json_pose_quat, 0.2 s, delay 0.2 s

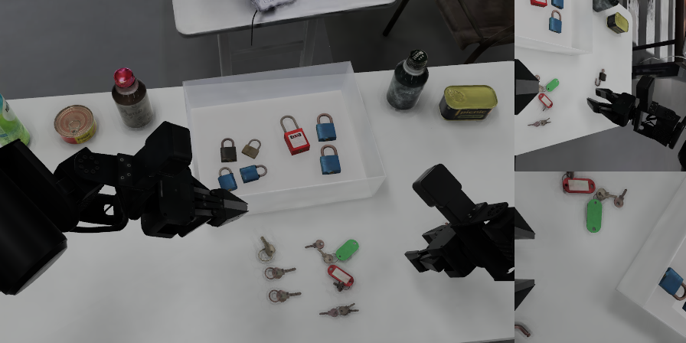R 404 -248 72, 31 22 -93, 61 -79 1, 40. L 429 55 245, 2 -83 -56, -100 -3 0, 0. Camera 142 55 870, 48 -5 -88, -11 -99 0
{"right": {"position": [0.404, -0.248, 0.072], "rotation": [0.056, -0.928, -0.317, -0.185], "gripper": 0.040}, "left": {"position": [0.429, 0.055, 0.245], "rotation": [0.326, 0.633, -0.616, 0.337], "gripper": 0.000}}

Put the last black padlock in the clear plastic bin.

{"right": {"position": [0.448, -0.328, 0.074], "rotation": [0.003, -0.985, -0.018, -0.169], "gripper": 0.049}, "left": {"position": [0.420, 0.055, 0.251], "rotation": [0.336, 0.613, -0.636, 0.327]}}
